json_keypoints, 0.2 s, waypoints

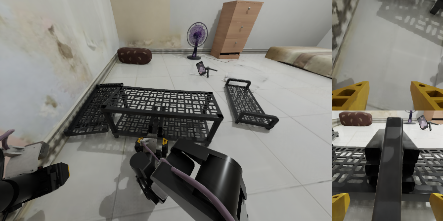R 374 38 82, 99 -12 -12, -11 -99 3, 93. L 189 330 177, 53 21 -82, 36 -93 0, 47. Camera 59 -2 547, 76 -5 -65, -4 -100 3
{"right": {"points": [255.5, 52.0, 96.2, 380.4, 94.2, 80.6, 367.4, -18.3, 83.6]}, "left": {"points": [125.0, 305.2, 275.6, 201.1, 298.9, 177.2, 176.9, 361.0, 177.1]}}

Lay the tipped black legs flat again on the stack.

{"right": {"points": [247.1, 54.1, 100.0, 369.9, 76.9, 85.5, 360.7, 2.2, 84.9]}, "left": {"points": [125.2, 305.3, 275.5, 201.3, 299.1, 177.1, 177.1, 360.9, 176.9]}}
